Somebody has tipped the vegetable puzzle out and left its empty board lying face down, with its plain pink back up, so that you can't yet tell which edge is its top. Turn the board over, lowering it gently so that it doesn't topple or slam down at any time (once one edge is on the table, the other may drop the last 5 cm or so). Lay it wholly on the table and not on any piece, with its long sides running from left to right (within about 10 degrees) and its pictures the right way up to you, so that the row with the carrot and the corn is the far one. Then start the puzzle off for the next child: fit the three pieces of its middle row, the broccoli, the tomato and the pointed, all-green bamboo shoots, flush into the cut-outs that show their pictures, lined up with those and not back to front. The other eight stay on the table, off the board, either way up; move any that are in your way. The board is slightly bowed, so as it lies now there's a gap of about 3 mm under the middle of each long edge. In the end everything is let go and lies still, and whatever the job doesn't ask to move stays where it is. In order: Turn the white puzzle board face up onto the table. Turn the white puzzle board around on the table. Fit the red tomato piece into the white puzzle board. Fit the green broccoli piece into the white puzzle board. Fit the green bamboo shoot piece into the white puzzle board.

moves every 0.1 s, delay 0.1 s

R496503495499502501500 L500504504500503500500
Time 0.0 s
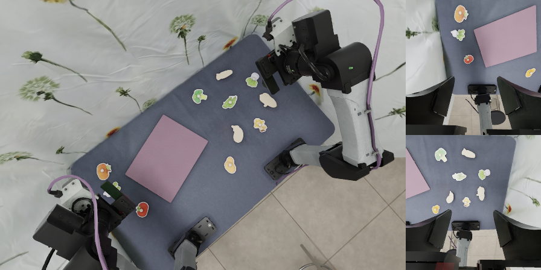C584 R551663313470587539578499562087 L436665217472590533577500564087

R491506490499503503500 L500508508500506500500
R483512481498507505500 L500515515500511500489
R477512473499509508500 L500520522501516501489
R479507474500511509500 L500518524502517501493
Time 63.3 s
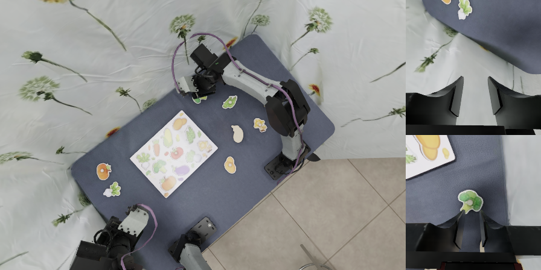C584 R494731319452586482460496592030 L429685190466592519579539453049

R494508490495499500500 L494497505
R494508490495499500500 L494497504
R495507491495499500500 L494499503
R496504494497499500500 L495500502
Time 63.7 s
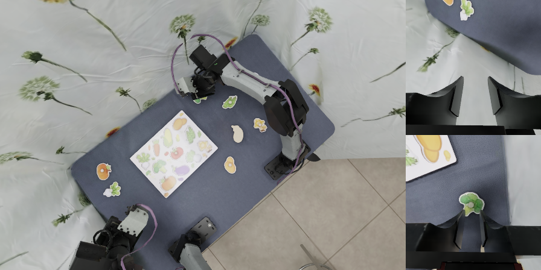C584 R494733317452585480459498591030 L429684190465591521578541453049

R498500498 L496501501
R499497500 L497501501
R499497501 L499502500
R499497501 L499501500
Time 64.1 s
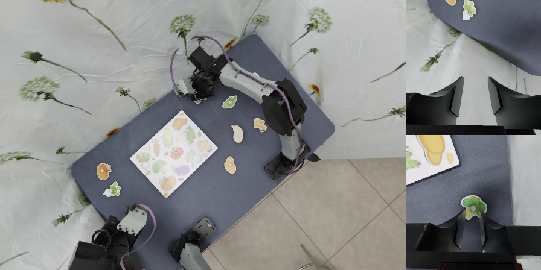C584 R493734316452585478459500591030 L428684191464591522578542453049

R500498501
hold
hold
hold
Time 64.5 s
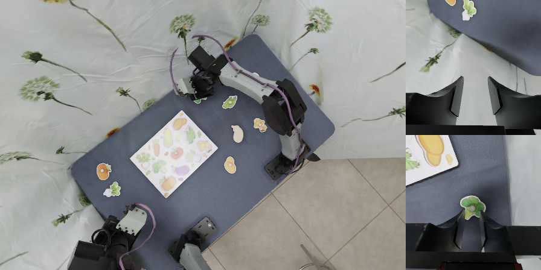C584 R493733317451585478459500591030 L428684191464591521578542453049

hold
R500508499
R500517499
R500520499
R502524498
R504522497
R504518497
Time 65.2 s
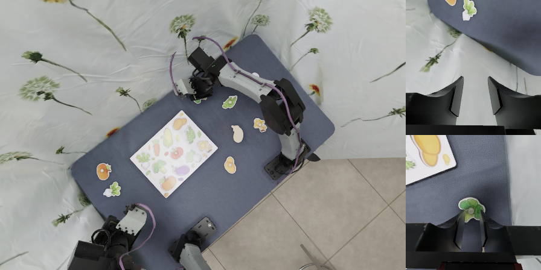C584 R492736317451584479459499591030 L428684191464591522578542453049

R503514497499500499495
R503512497499500499495
R504512496
R504512496
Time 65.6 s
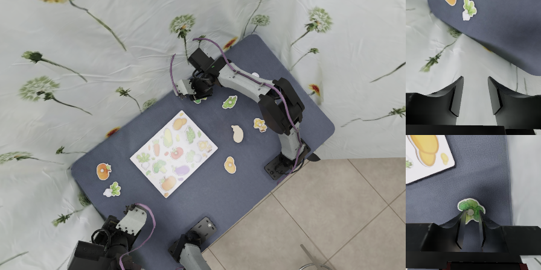C584 R492737317450584479459499591026 L428684191464591522578542453049

R505512496
R504510497
R502506498499500499492
R502505498499500499492
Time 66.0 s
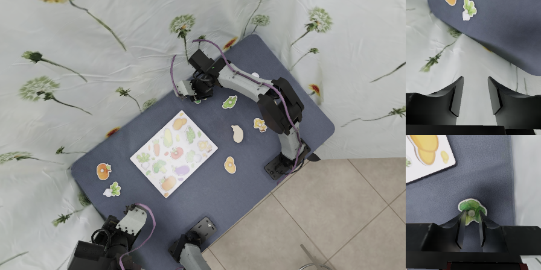C584 R492739317451584478459499591024 L428684191464591522578542453049

R503505498499500499486
R504505499500501499488
R504505499500501498490
R504505499500501498491
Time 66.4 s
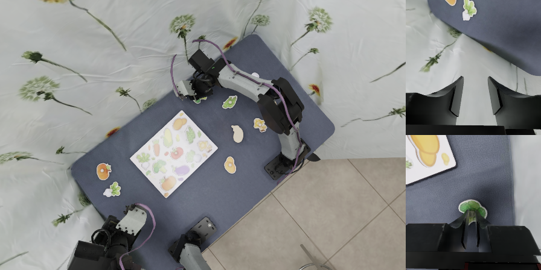C584 R492739316450584478459499591013 L428684191464591522578542453049

R504505499500501498495
R504505499500501498495
R504502499500501498495
R504499499
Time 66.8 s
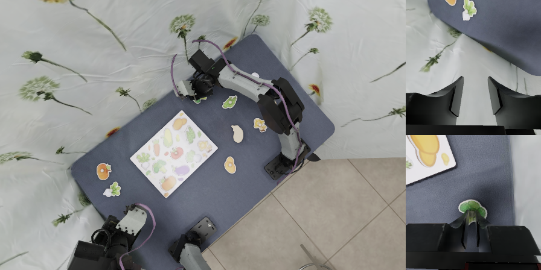C584 R492739316450584478459499591013 L428684191464591522578542453049

R503487497
R502475495500501497490
R495465483501503495490
R488456470502505493490
R480455464505507493490
R478454466507509495490
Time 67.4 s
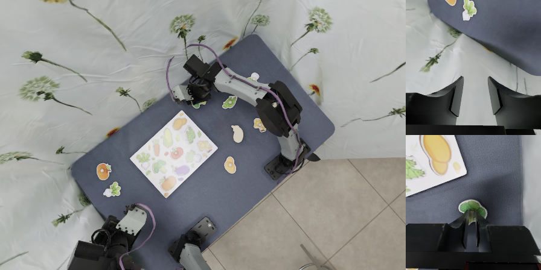C584 R490738309456586476459505591013 L428684191464591522578542453049

R478456472509512496490
R485460488508511498490
R485462489509512500490
R482462485509512500490
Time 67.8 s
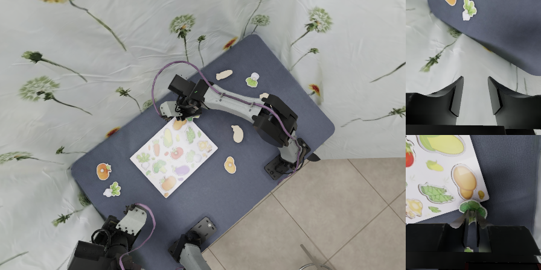C584 R483735295462590479463506593013 L428684191464591522578542453049

R478462479510513501490
R479461485509510503490
R478462485509511504490
R476462485510512505490
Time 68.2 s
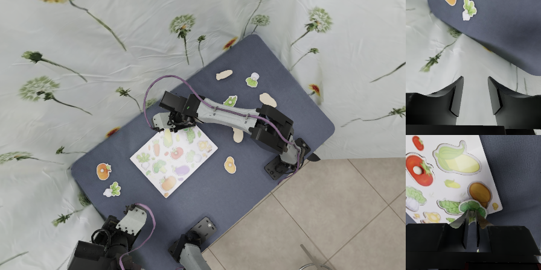C584 R479734284466593484469505595013 L428684191464591522578542453049

R473463481511514505490
R476464486510511506490
R475467484509511507490
R475471484509513507490
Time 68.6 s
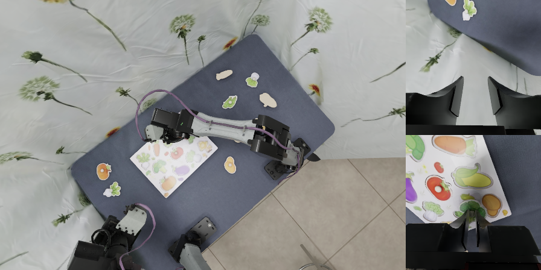C584 R474732275466594491475501597013 L428684191464591522578542453049

R471472481509515508490
R473474486508512508490
R472479484508512508490
R471483484508513508490
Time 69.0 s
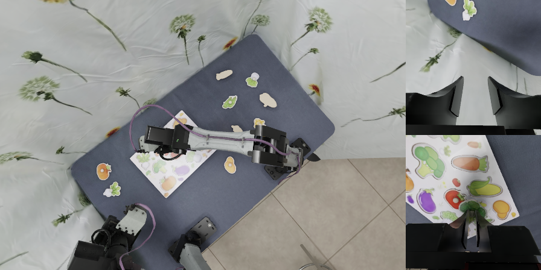C584 R469729265464593497482496598013 L428684191464591522578542453049

R467484480508515510490
R471482485507512510490
R470482483506512511490
R468481484506513512490
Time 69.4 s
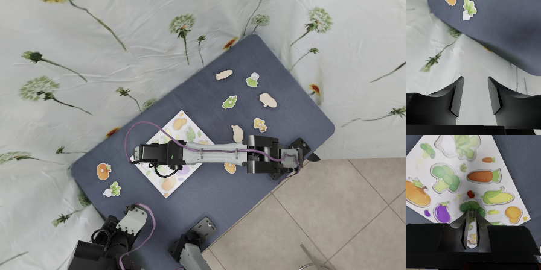C584 R464731256463593503490492599013 L428684191464591522578542453049

R466482483506513513490
R470482488506511512490
R473483490506510511490
R474484495505510511490
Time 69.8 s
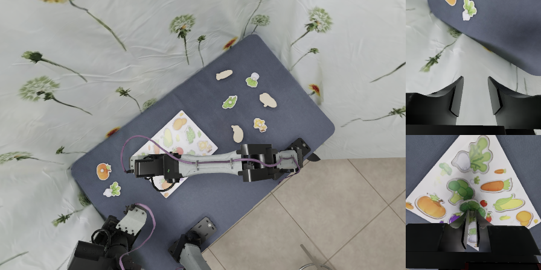C584 R460732248460591508497490599013 L428684191464591522578542453049

R475484497505509511490
R477484498505508511490
R478485500504506510490
R479484502504505510490
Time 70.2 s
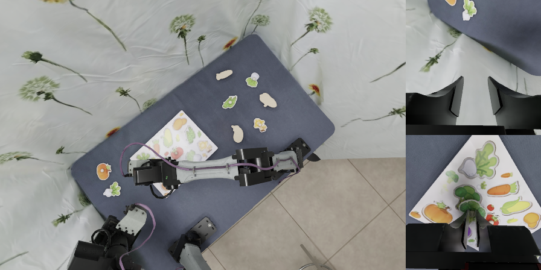C584 R457735244459590512502488599013 L428684191464591522578542453049

R479485505504505509490
R480486505504504509490
R481486504504504509490
R482488504504503508490
